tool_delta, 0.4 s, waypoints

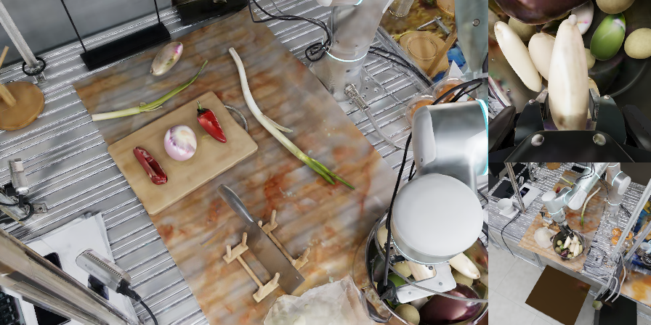R 378 849 230, 33 93 14, -91 35 -22, 46. Camera 990, 2 89 45, 100 -2 0

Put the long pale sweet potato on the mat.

R497469398499501500460
